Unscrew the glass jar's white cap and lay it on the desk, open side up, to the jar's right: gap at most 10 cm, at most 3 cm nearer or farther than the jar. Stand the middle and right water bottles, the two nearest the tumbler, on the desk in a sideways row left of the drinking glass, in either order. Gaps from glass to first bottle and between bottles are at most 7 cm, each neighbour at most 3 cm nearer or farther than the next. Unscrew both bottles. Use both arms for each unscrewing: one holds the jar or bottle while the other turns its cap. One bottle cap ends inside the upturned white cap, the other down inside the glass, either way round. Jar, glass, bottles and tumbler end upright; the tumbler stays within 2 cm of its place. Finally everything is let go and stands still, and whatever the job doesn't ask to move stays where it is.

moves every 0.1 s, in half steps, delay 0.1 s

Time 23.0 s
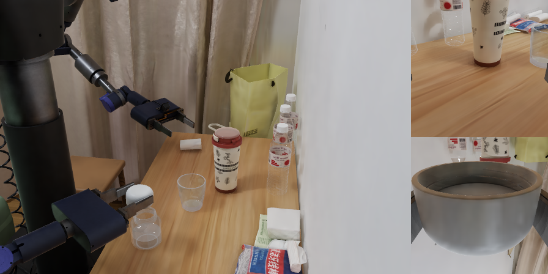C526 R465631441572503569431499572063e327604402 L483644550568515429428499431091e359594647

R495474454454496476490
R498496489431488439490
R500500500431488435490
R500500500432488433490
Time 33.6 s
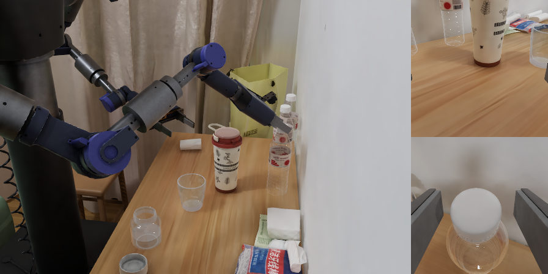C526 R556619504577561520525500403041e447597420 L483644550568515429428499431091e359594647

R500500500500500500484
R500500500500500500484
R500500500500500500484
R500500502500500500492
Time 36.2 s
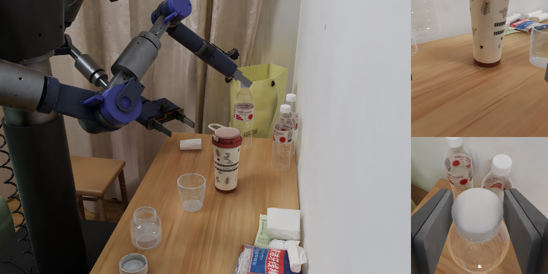C526 R527602539575562523531499405032e444587445 L483644550568515429428499431091e359594647

R309568506504510499490e408568500
R371536505504506499490e437542500
R449514502e475514501
R492502500
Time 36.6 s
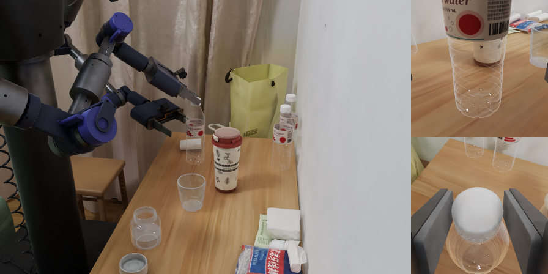C526 R495614540576562520525500403032e429599445 L483644550568515429428499431091e359594647

hold
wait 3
R500504500 L507508493
R500510500 L513516486
R500512500 L513516484
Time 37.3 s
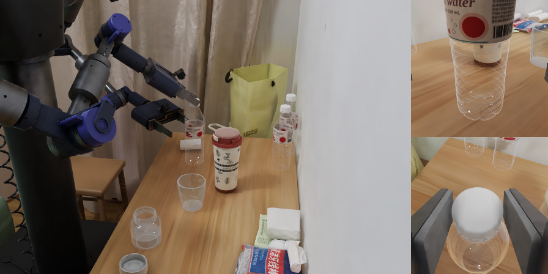C526 R494615540576562519525500403031e428599445 L483645550568514428428499431091e360595646

R500512500 L513516484
R500512500e513496495 L513516484
R500510500e514496493 L511514486
R502504498 L508508491
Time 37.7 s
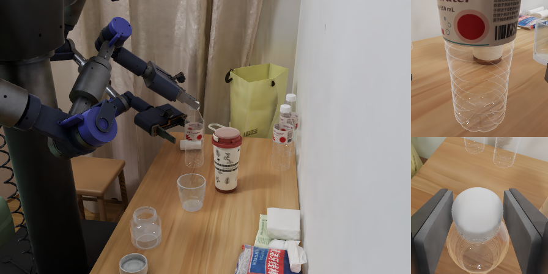C526 R494617540576562519525500403031e429600444 L486648547568515428428500431091e363599643

R500504500 L508502491
R500506500 L511502488
R500508500 L513502488
R500506500 L513502488
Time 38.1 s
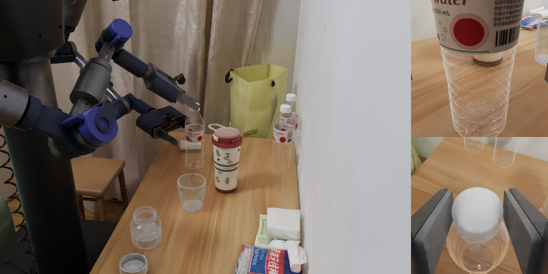C526 R494618540576562519525500403031e429600444 L488649545568514428428500431091e365601642

R500504500 L510502490
R500504500 L508500491
R500504500 L508500491
R500504500 L508502491
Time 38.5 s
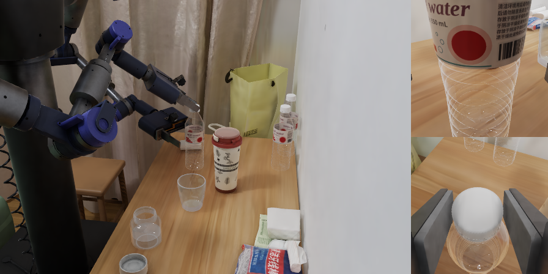C526 R494619540576562519525500403031e429600443 L490649543568514428428500431091e367602641

R500504500 L507502493
R500504500 L505500495
R500504500 L505500495
R500504500 L505502495
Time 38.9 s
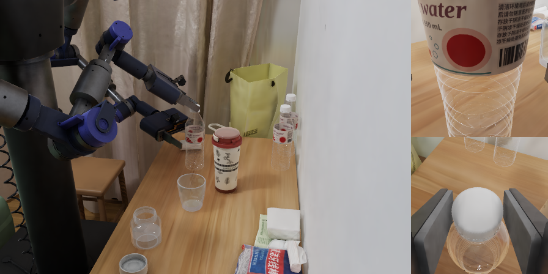C526 R494619540577561520525500403031e429600443 L491650541568514428428500431091e368603640

L505502495
R500502500 L503500495
R500504500 L503500496
L503500496
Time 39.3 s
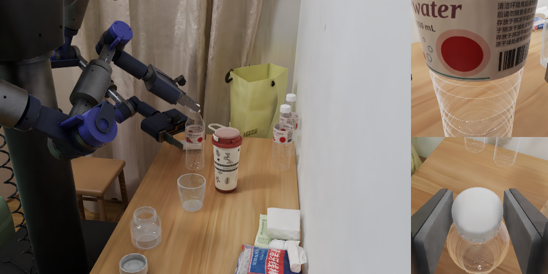C526 R494619540577561520525500403031e429600443 L492650540568514428428500431091e369604639

R500502498 L503500496
R500502500 L503500496
R500504500 L505502497
L505500495
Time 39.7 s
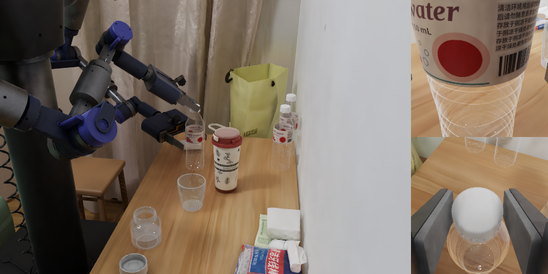C526 R494619541577561520525500403031e429600443 L493650540568514428428500431091e369605639

L503500495
R500502500 L503500496
R500504500 L503500496
L503500496
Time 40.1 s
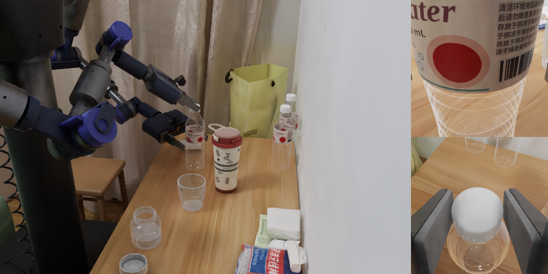C526 R494619541577561520525500403031e429600443 L494650539568514428428500431091e370605638

L502500498500500500492
L500500500500500500492
L500502500500500500484
L500500500500500500484
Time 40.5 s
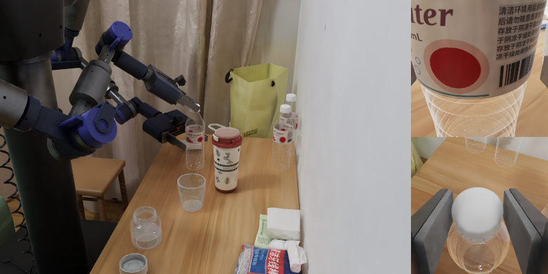C526 R494619541577561520525500403031e429600443 L494650538568514428428500431080e370605638

L500500500500500500484
L500500500500500500484
L500498500500500500484
L500500500500500500484
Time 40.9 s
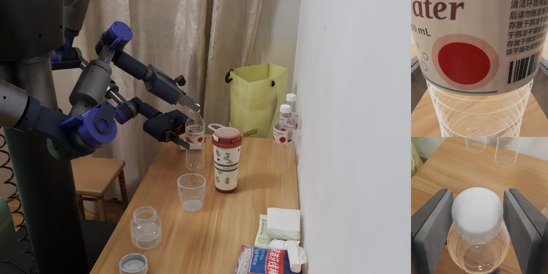C526 R494619541577561520525500403031e429600443 L495650539569515429428500431061e370606638

L500500498500500500484
L500500498500500500492
L498500500500500500492
L498500500500500500492
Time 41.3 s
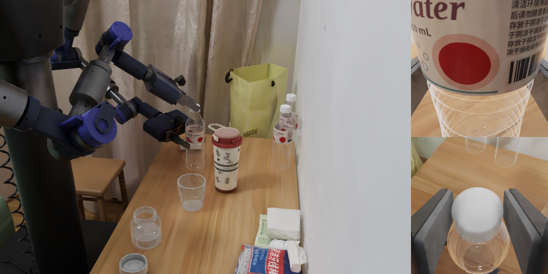C526 R494619541577561520525500403031e429600443 L495651539569515429428500431060e370606638

Le505500507
Le507500507
hold
hold
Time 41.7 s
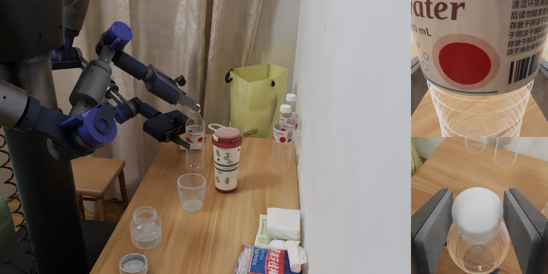C526 R495619541577561520525500403031e429600443 L495651539569515429428500430060e371606638

hold
R498498500502492500490
R498496502502484500490
R500500500498480502490
R502500500496478499490
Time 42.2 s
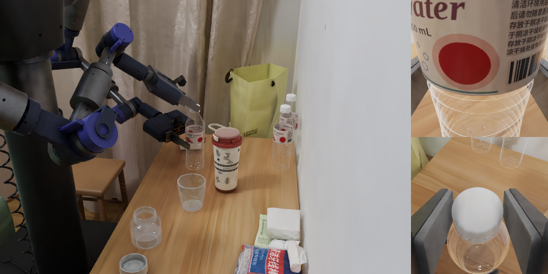C526 R494619540575561526532500405031e431601439 L495650539569515429428500430060e371606638

R502500500498474498490
R500502500500472498490
R500502498500470500490
R500502498500470500490
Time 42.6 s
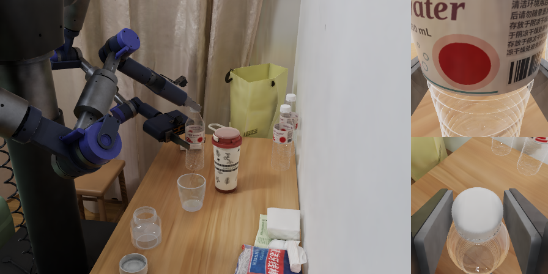C526 R494619541569561540551499414031e435603429 L495650539569515429428499430060e371606638

R502502498502470498490e515508444
R502500498502468498490e515506444
R500502500502470500490
R500502498502470500490
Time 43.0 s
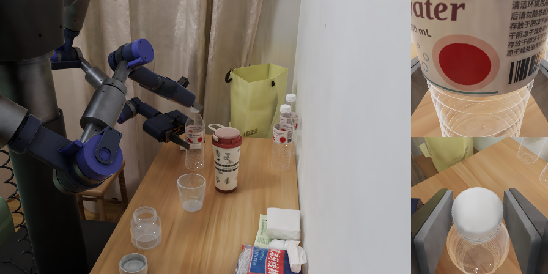C526 R494619541557559556570500429031e440604416 L494650539569514429428499430060e371606638

R500500498500470498490
R502500498501470496490
R502500500503468496490e517492458
R500500500502468498490e511494465
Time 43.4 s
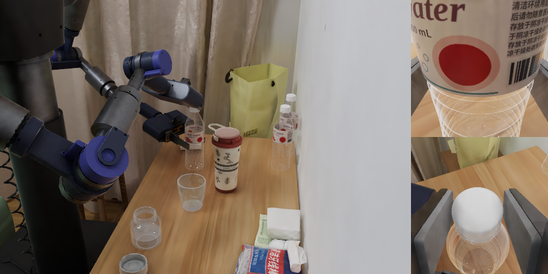C526 R494619541543558569585499448031e447601405 L494650539569514429428499430060e370606638

R500498498502468498490
R500496498500466498490
R500496500500466498490e515486485
R500494500502466498490e502498498
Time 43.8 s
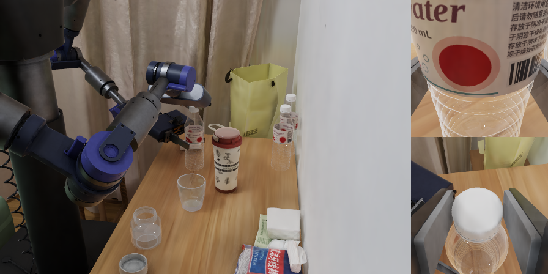C526 R493619541524557579596497472031e452597399 L494650538569514429428500430060e370605638

R498498500502468498490
R500496500502468498490
R502488500502482498490
R502482500502498498490e481516513
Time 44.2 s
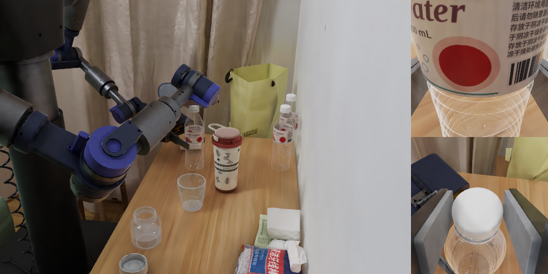C526 R493618541506555583600496495031e454595399 L494650538569514429428499430060e370605638

R500490500504502499490e471528513
hold
hold
hold
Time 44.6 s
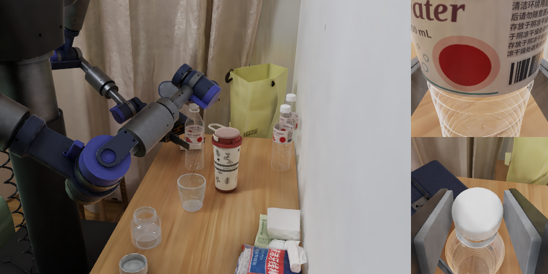C526 R493616541506553584600497495031e451597400 L494650538569514429428499430060e371606638

hold
R502492500
R502484500
R499480484506504499490
R498476469513508498490
R499468447523512498490
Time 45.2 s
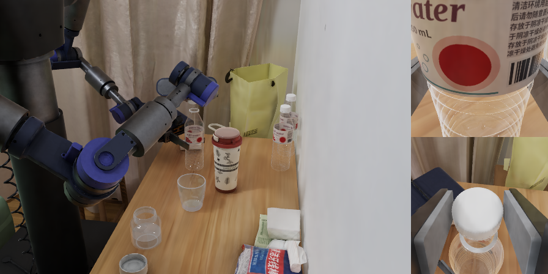C526 R493612540508550586600495493031e449599397 L494650538569514429428500431060e371606638

R502460431529516498490e425552426
R499460424531518500490e415548426
R499458424531516500490
R499458426531516500490
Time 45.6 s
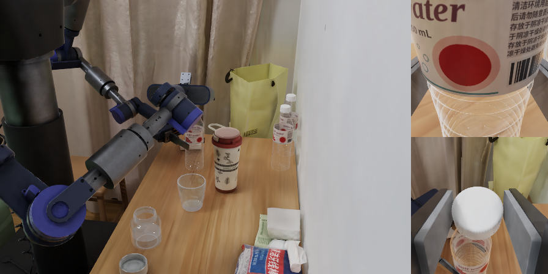C526 R493603526519531593598497481031e435608382 L494650538569514429428500431060e371606638

R499458426533518500490
R497458426531518500490
R497458426531516500490
R496466438527512499490
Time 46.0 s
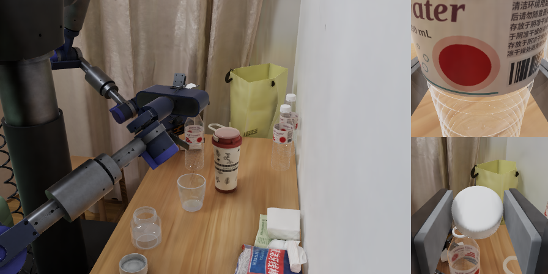C526 R492593510531507595595502469031e418613370 L494650538569514429428500431060e371606638

R498476451520510502490
R499488475510506502490
R499500496e485506505
hold
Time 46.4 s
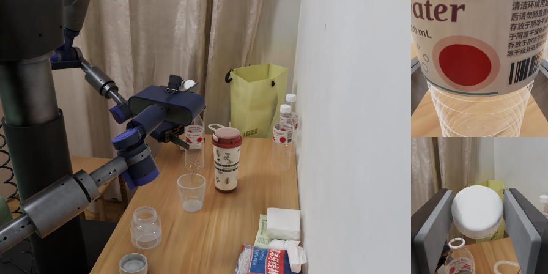C526 R492588502537496593593506464031e407615366 L494650538569514429428500431060e371606638

hold
hold
R499520484496500501490e491498486
R495576436485502505490e468486445
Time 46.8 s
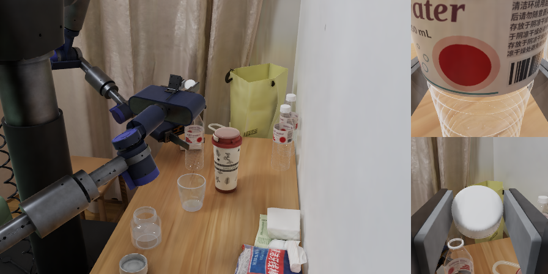C526 R492589501537496593593505464031e405615364 L494650538569514429428500431060e371606638

R482640376468502508490e442466394
R464680323455500509490e422442362
R439690286449496512490e411414345
R412678266448492516490e410388347
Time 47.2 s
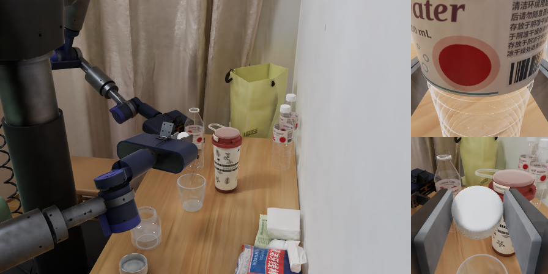C526 R486620472536523590593501463031e393606344 L494650538569514429428500431060e371606638

R398646267450490516490e420370361
R399604292456488516490e437370389
R415566336465488513490e457390422
R448534402480492508490e478430457
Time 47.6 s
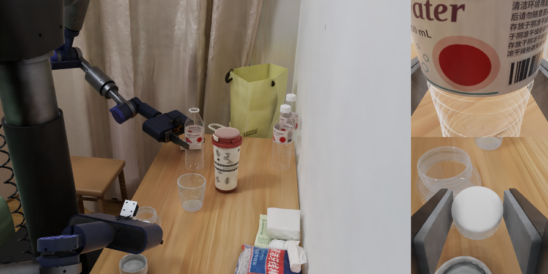C526 R466647426525556579596499471031e378582317 L494650538569514429428500431060e371606638

R481512463493498503490e491472484
R495502493
hold
hold
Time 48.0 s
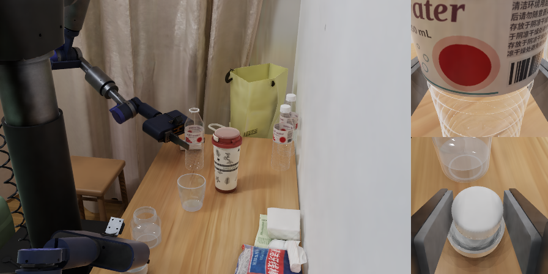C526 R461650418522561576596500473031e375574312 L494650538569514429428500431060e371606638

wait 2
R499512504
R500524508
R500524510
R500524510
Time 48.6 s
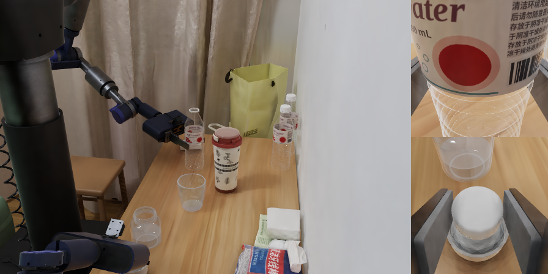C526 R461652419522561576596500473031e375576314 L494650538569514429428500431060e371606638

R500522508
R498520508
R498518508
R501512504
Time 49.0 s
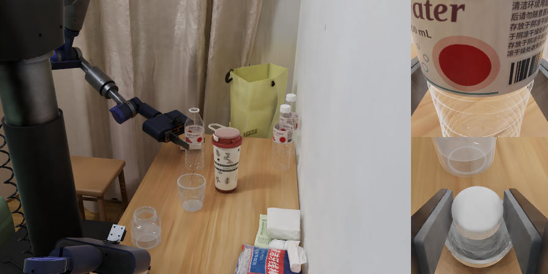C526 R461657421522561576596500473031e375580316 L494650538569514429428500431060e371606638

R502508502
R500504502500500500515
R500500500500500500515
R500500500500500500505
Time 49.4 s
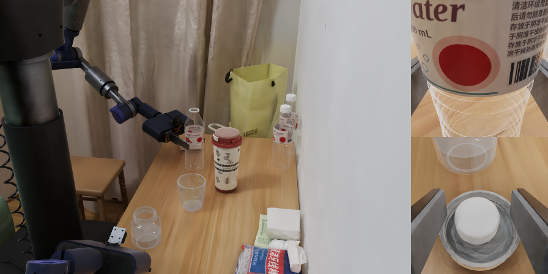C526 R461658421522561576596500473043e375581317 L494650538569514429428500431060e371606638

hold
hold
hold
R500482500500500500540
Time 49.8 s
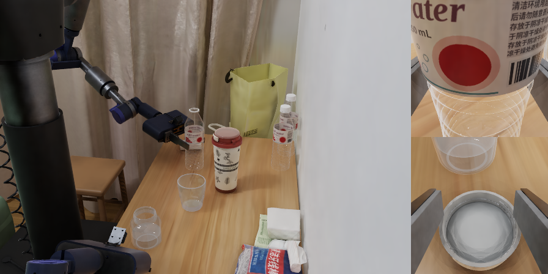C526 R461658421522561576596500473046e375581316 L494650538569514429428500431060e371606638

R500464500500500500540
R500468512499504494525
R501478525500508490505
R500474543501516484500
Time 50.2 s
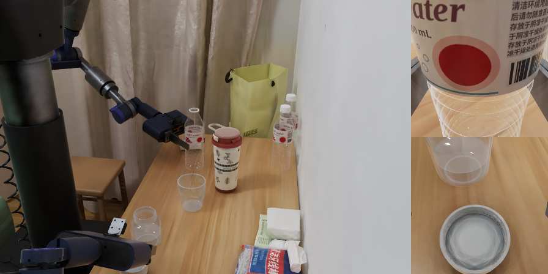C526 R462653423526560576595497470089e375578315 L494650538569514429428500431060e371606638

R499466555500520478500
R498462559501520476500
R500462559501520476500
R498462561499520475500
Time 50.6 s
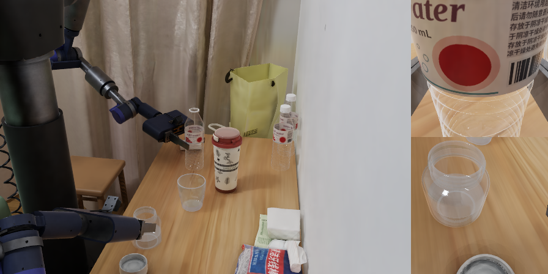C526 R462646434546554570588483456089e367581319 L494650538569514429428500431060e371606638

R498462559499522475500e382578611
R498462559500522478500
R498462561502522480500
R498462561502522478500
